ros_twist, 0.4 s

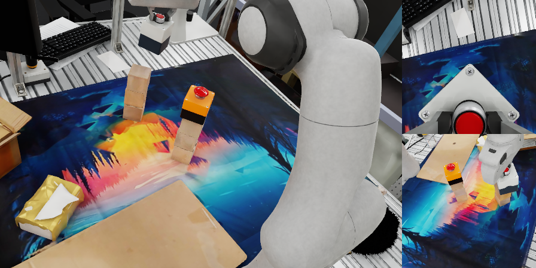R 697 -69 326, 2 4 -100, -16 -99 -4, 30. Camera -73 446 789, 50 -54 -68, -55 -80 23

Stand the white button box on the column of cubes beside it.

twist: {linear: {x: -0.034, y: 0.100, z: -0.032}, angular: {x: 0.01, y: 0.01, z: 0.39}}
gripper: {position: 0.022}
